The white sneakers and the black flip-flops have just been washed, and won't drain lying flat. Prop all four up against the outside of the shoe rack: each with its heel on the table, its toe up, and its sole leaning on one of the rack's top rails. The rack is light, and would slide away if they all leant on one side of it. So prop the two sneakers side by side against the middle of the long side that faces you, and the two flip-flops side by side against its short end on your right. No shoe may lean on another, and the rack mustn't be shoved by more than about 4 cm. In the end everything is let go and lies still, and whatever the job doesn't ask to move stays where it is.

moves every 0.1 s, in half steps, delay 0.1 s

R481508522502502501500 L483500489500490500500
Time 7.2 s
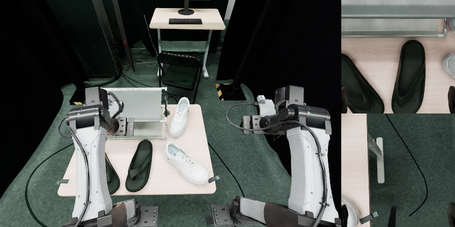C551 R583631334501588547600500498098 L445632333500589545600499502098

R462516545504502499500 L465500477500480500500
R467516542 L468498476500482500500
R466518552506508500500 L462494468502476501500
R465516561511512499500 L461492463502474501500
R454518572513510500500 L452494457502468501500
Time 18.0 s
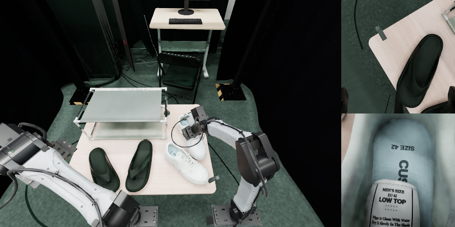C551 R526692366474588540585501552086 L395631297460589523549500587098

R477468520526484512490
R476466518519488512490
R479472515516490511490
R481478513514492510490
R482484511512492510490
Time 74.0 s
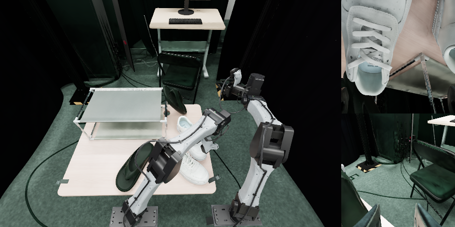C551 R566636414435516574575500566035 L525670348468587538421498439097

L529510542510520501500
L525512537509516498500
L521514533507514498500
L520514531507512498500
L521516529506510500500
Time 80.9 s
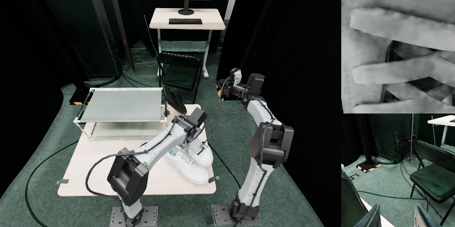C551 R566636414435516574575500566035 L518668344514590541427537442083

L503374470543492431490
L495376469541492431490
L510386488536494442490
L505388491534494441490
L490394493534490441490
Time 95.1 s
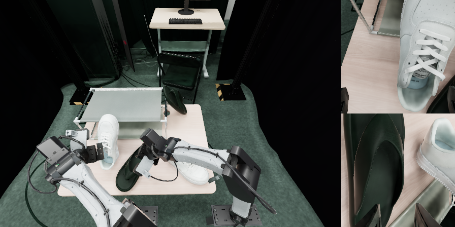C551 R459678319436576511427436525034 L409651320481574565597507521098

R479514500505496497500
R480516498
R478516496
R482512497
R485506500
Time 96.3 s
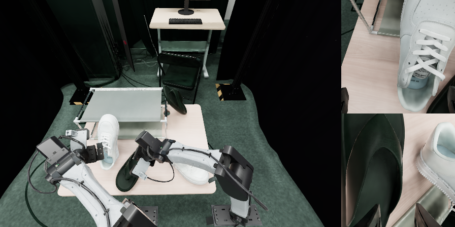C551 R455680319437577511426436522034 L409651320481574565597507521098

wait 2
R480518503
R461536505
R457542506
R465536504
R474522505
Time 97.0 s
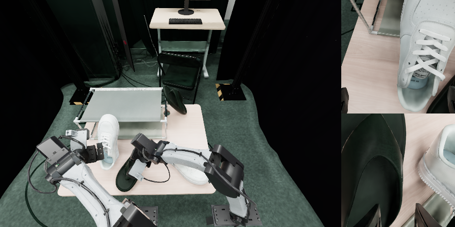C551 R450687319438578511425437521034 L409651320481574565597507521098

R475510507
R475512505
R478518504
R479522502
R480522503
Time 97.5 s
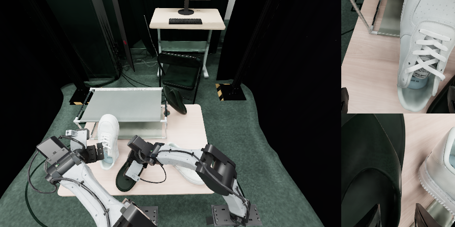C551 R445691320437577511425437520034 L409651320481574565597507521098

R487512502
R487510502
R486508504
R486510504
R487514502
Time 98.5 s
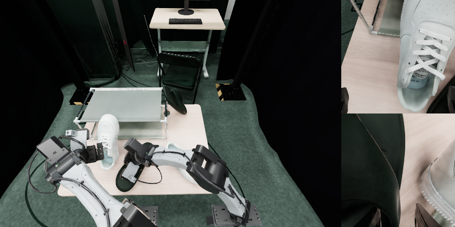C551 R440696321437577512426436520034 L409651320481574565597507521098

R500506500
R501506498
R501506498
R502504499
R502504499
hold
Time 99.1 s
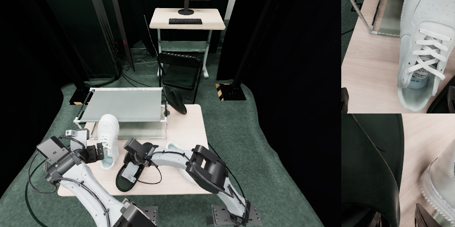C551 R440696321437577512426436521034 L409651320481574565597507521098

hold
hold
hold
R502502499501498498466
R502502499501498498466
R502502499501498498487
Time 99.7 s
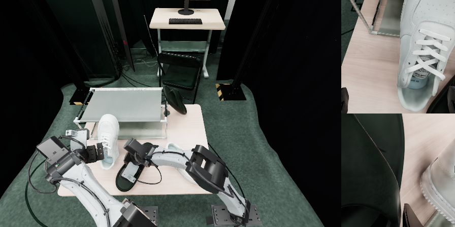C551 R440696321437577512426436522011 L409651320481574565597507521098

R502502499501498498493
R502502499501498498493
R502500499501498498493
R499474496502498501493
R496450493501498502493
R502412486502502507493
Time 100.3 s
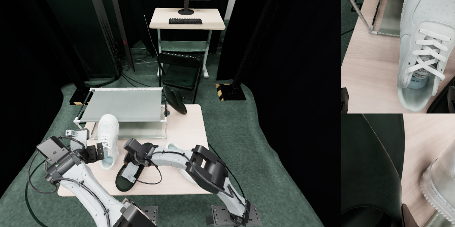C551 R440696320438577511426437522008 L409651320481574565597507521098

R505376483501508511493
R517334505501516519493
R510346515502516521493
R518334539500522527493
R536340546496526528493
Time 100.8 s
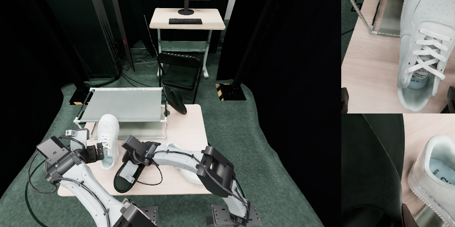C551 R442683317437577512427437525008 L409651320481574565597507521098

R562334550490532528493
R547358537492524527493
R559360528489524530493
R574372524483524530493
R587388524478526531493
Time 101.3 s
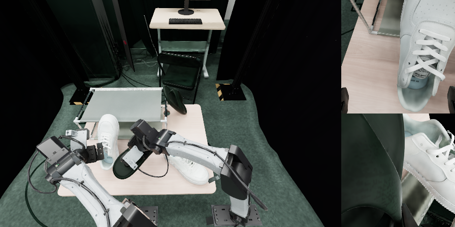C551 R451662326432571519439431539008 L409651320481574565597507521098

R589396531478526531493
R581408530480524532493
R554430514484516526493
R554440514484514526493
R561440520485516529493
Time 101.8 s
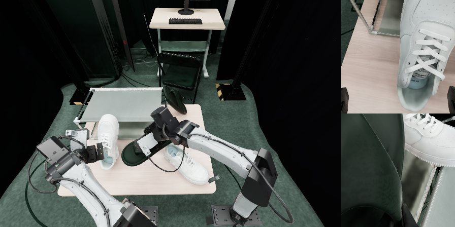C551 R467650333428566523455431556008 L409651320481574565597507521098

R572434525487518531493
R559430526491516531493
R552428528494516534493
R554434530496516536493
R564438536494518536493
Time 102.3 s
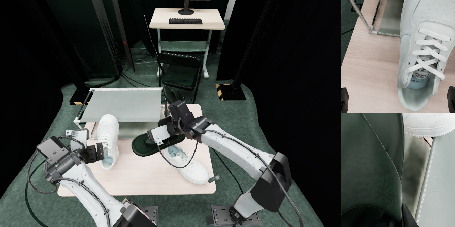C551 R480647339426562526469434569008 L409651320481574565597507521098

R551438532497514532493
R548436535500516534493
R548442535500516535493
R559446540499518539493
R546444535502514534493
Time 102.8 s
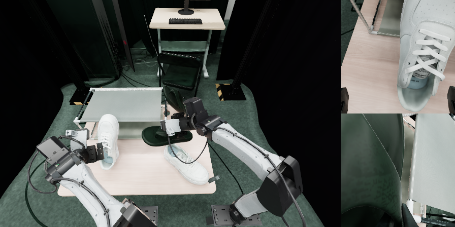C551 R492647347423556531486438577008 L409651320481574565597507521098

R541446539504514535493
R537450542506514537493
R547458552503516538493
R538456540505514531493
R530462546507514531493
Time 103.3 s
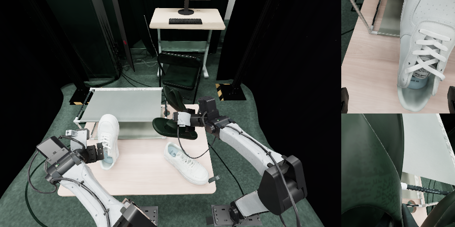C551 R503648357422548540506442582008 L409651320481574565597507521098

R526474552507514533493
R526486552503512532493
R531492557503516532493
R525486555505514531493
R516484551507512531493
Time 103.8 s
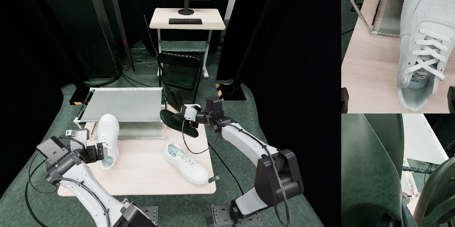C551 R510651367422540547523447582008 L409651320481574565597507521098

R516484553509512532493
R514488552510514530493
R511488549510514530493
R507484548510512528493
R504480543513512527493
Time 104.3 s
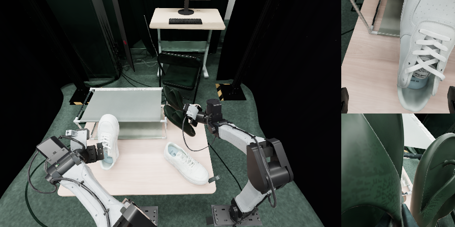C551 R512658376422533553536454581008 L409651320481574565597507521098

R506476537514510523493
R504472530515510519493
R501470523514510517493
R500472521512508514493
R499474518513508512493
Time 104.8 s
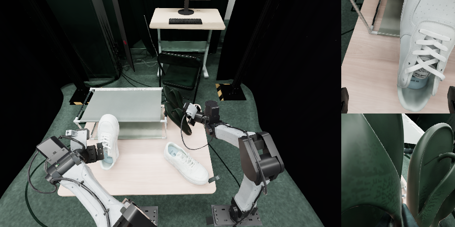C551 R511661382422526557544458579008 L409651320481574565597507521098

R497478516511508512493
R495476515513506512493
R494472513513506512493
R497470510514504510493
R498466508512504508493
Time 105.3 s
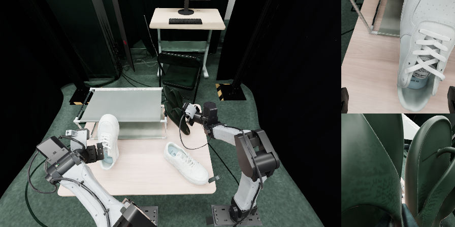C551 R511664384423525559547459578008 L409651320481574565597507521098

R501464504512502508493
R501464504512502508493
R501464504512502508493
R501464504512502508493
R501466502512502508493
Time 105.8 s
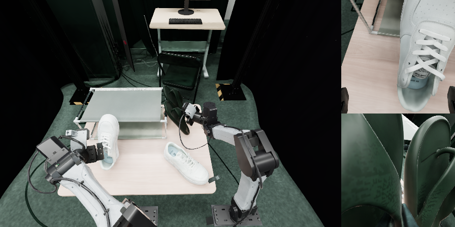C551 R510663385424524560548459578008 L409651320481574565597507521098

R501472502511502505493
R500480500508502502493
R501486498
R501490498
R501490496
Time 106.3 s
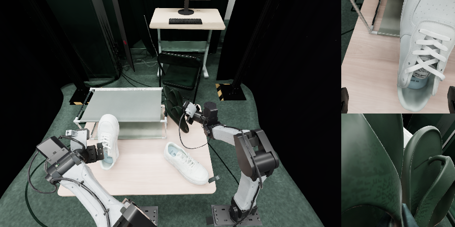C551 R510661385424519562550457575008 L409651320481574565597507521098

R501490498
R499490498
R501492498
R501494498
hold
hold
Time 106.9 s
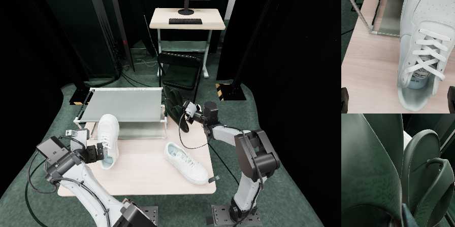C551 R510659385424518562550456575008 L409651320481574565597507521098

R500504500
R500504500
R500504500
R500504500
R500504500
R500504500
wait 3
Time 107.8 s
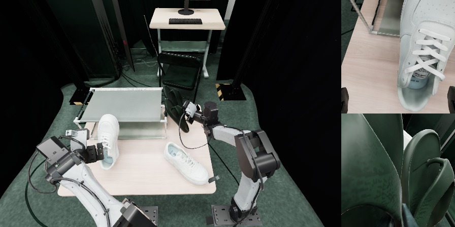C551 R510660385424519562550457575008 L410651320481574565597507521098

hold
R498512499
R496520499502498501494
R494526498
R494530498
R494530500
R493536502
R495538503
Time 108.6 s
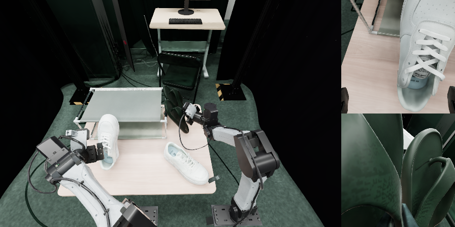C551 R510661384424518562550456575008 L410651320481574565597507521098

R495540503
R495538503
R497532503
R498526501
R498522501
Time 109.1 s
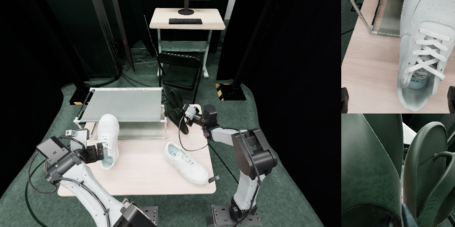C551 R510664384423518562550456575008 L410651320481574565597507521098

R498522501
R497522503500498500532
R497522503500498500532
R498522501500498500523
R498518499
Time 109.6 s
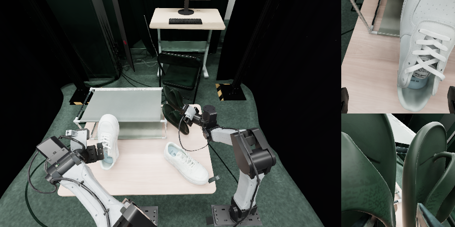C551 R510664385423517562550455574038 L410651320481574565597507521098

R499516498
R499518496494498498500
R499518496494498498500
R499516496494498498500
R499516496494500498500
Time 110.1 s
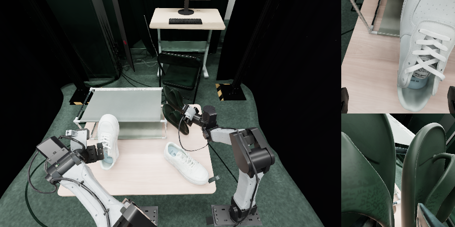C551 R510664385423515562550454573039 L410651320481574565597507521098

R499514496
R499512496
R499506498
R498506499
hold
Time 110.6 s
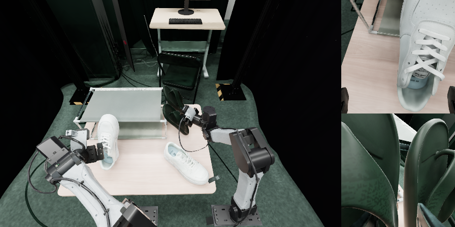C551 R510666385423517562550455574039 L410651320481574565597507521098

hold
hold
hold
hold
hold
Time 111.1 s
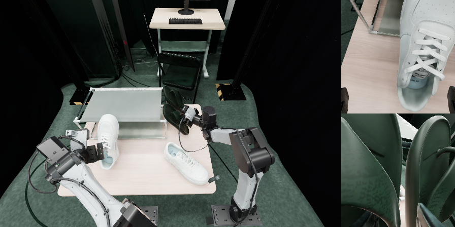C551 R510667384423518561550456575039 L410651320481574565597507521098

hold
R498496499
R517492492 L516498503496510505500
R536488486 L532498503493520508500
R552486480 L553498505489534516500
R562470481 L562494504486540519500
R567452486512500503500 L566490501485544523500
R562446487513498504500 L567486499484544526500
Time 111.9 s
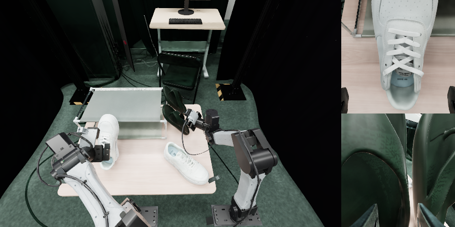C551 R515672381423522560549460577039 L419652322490577563599510503098

R560450487513498504500 L563482498485544529500
R560454487512498503500 L563478500487544530500
R565456486512500503500 L559478497488544528500
R567456484512502501500 L557480496488542528500
R562448487510504503500 L557482496488542528500
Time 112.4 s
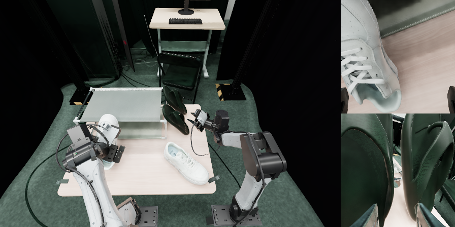C551 R526670378423521561550460577039 L434652324501582557593521469098

R557440492510506503500 L557484496488542528500
R544428499507510504500 L557486498488542528500
R539424501503514505500 L554486499488542528500
R535426502500516506500 L552490499488542528500
R537426509498520506500 L551492498488540528500
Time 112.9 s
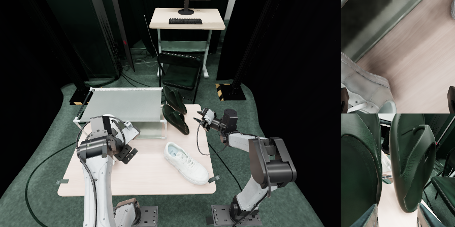C551 R533664377425520563553461575039 L449651325508587549573528438098

R536430513498522506500 L551492498488540528500
R535428517500522506500 L550490500488540526500
R530426519503520505500 L549490502488540526500
R528426519505520506500 L549492502488540526500
R526428516505518506500 L552494501490542526500
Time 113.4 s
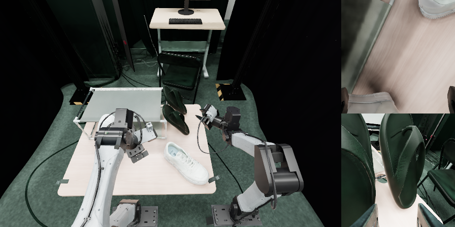C551 R536659377430523568559466573039 L463652326510592538546529416098

R527430514505518504500 L550496500490542526500
R525432514507516504500 L550496500490542526500
R521432513509514505500 L549496502490540526500
R519432512509512505500 L549498502490542526500
R517432511509510505500 L549500502490542526500
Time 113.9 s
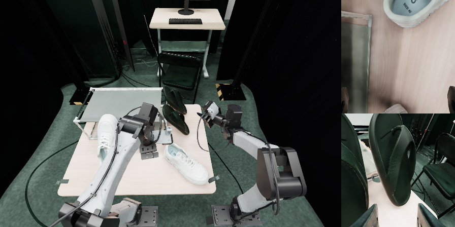C551 R538656378435525571564470570039 L478653326508596527513526404098

R516432511512510503500 L548502500490544526500
R516432509512510503500 L548502500492544527500
R515436506512508503500 L548506500492544527500
R515434506513508504500 L546508501490544526500
R514434508514508502500 L546514501490546526500
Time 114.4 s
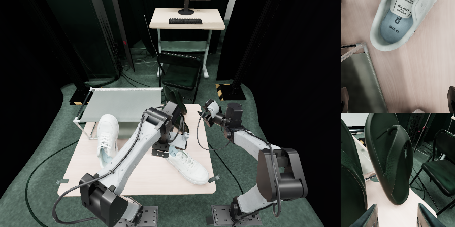C551 R538655379436527572566471569039 L491655327502598518480518404098

R512436508516508503500 L546516501490546526500
R512436508516506503500 L544524499490548526500
R513436506516506503500 L540526499490544526500
R515436506516506503500 L523520499494532521500
R513442506514506502500 L513520500497524518500
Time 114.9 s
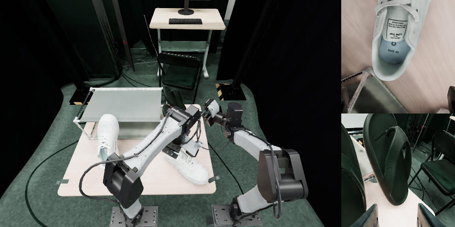C551 R538653379437526573567471568039 L504662327493599511450507413098

R509464505510504503500 L504518499498518514500
R507488504 L506520502499516512500
R505502504 L505524504499514512500
R505504504 L503524503499512510500
R503504503 L500522500497510510500
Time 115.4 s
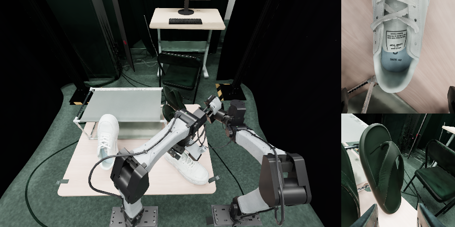C551 R539646380438521575569468565039 L507666327490599511441503419098

R501504502 L498520499497508510500
R500506500 L500520500497508510500
R500508500 L498522499497508510500
R500508500 L496518499499508510500
R500508500 L494512500499504510500
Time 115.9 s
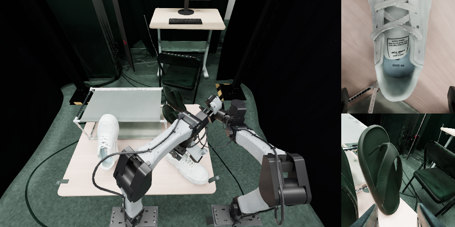C551 R539646380438520576569467565039 L509669327489599510437501422098

R500510500 L492508500500504508500
R500510500 L490506499500502508500
R500510500 L489504501500502508500
R500508500 L490504499498502508500
R500508500 L490504497498500508500
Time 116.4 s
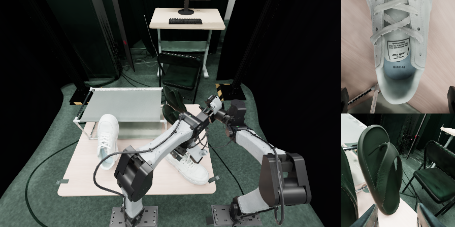C551 R539646380438520576569468565039 L509670327488599511436501423098

R500506500 L490502497498500506500
R500506500 L493498496
L495498496
L497498497
hold
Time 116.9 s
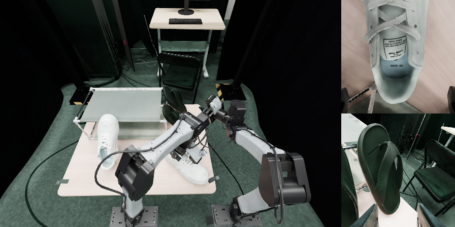C551 R539646380438521576569468565039 L508670327485598510436498423098

hold
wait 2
L502516499
L505532497
L507540498
L512534501
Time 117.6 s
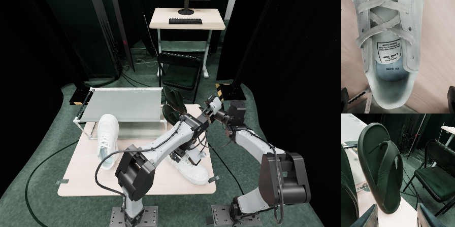C551 R539647380438521576569468565039 L507674325483598508435495424098

L515530506506498493500
L514530508506496493500
L514530508506496493500
L514530508506496493500
L515530506506496495500
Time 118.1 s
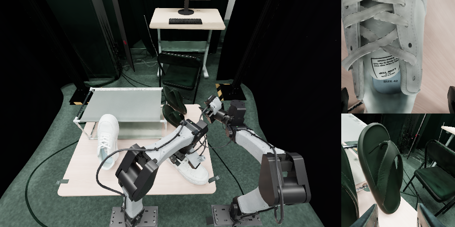C551 R539647380438521576569468565039 L508680324483598508435495424098

L515532506504496495500
L515534506504498495500
L513538506
L513540506
L513536506
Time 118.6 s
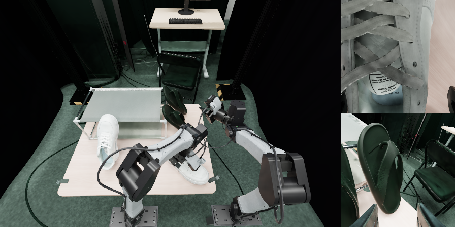C551 R539647380438521576569468565039 L508686324484598509435496424098

L512530508503496497500
L512526508503496497500
L512526508
L509526505
L507526504
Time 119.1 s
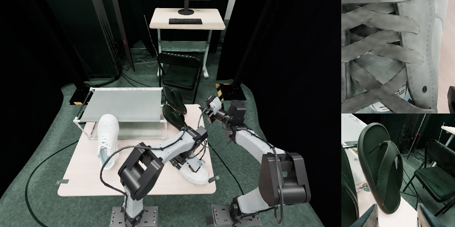C551 R539647380438521576569468565039 L509690324484598509435497424098

L507520504
L509514505
L509510505
L507508504
L505508506
